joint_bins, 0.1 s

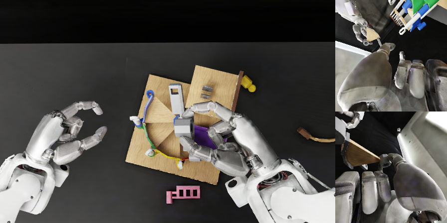R joints 92 -59 -22 131 -25 -50 22, 359 3 399, 10 99 0, -98 10 20, 28, tips -49 -76 196, -47 -115 197, -26 -77 96, -8 -80 90, 10 -86 79. L joints 30 -76 31 108 -52 -30 29, 397 178 247, 28 -93 -22, 96 29 0, 27, tips -47 78 193, -45 112 194, -25 79 99, -6 81 93, 14 87 84. Camera 260 33 1030, 20 0 -98, 2 -100 0

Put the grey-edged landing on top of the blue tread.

128 128 128 128 128 128 128 0 128 128 128 128 128 128 128 128 128 128 128 128 128 128 128 128 129 128 128 131 128 128 77 128 128 128 128 128 128 128 128 128 128 128 128 128 128 128
